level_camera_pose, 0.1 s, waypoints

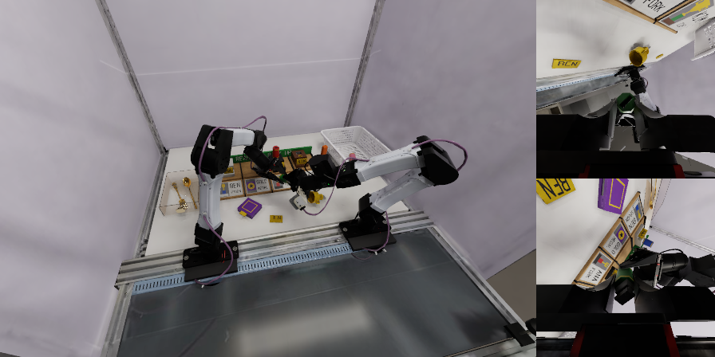R 77 610 652, -81 51 29, -54 -84 0, 32. L 61 622 677, 67 72 -19, 60 -37 71, 32. Camera 756, 0 68 74, 100 0 0
R519652413419551529446416500032 L515655419567572481560463571032

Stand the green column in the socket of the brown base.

R519652413419551529446416500000 L515655419567572481560463571000
